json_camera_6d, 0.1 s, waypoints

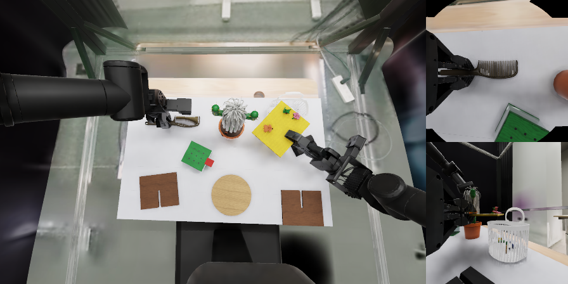R 254 -22 617, -79 -60 15, 3 19 98, 4. L -183 -78 748, 4 19 98, -2 98 -19, 16. Camera 729, -3 -19 -98
{"right": {"position": [0.254, -0.022, 0.617], "rotation": [0.614, -0.778, 0.131, 0.035, 0.193, 0.981], "gripper": 0.004}, "left": {"position": [-0.183, -0.078, 0.748], "rotation": [0.999, 0.008, -0.041, -0.016, 0.981, -0.193], "gripper": 0.016}}

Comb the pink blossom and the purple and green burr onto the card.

{"right": {"position": [0.254, -0.023, 0.617], "rotation": [0.615, -0.773, 0.158, 0.013, 0.210, 0.978], "gripper": 0.000}, "left": {"position": [-0.181, -0.078, 0.750], "rotation": [0.999, 0.008, -0.043, -0.016, 0.982, -0.190], "gripper": 0.042}}
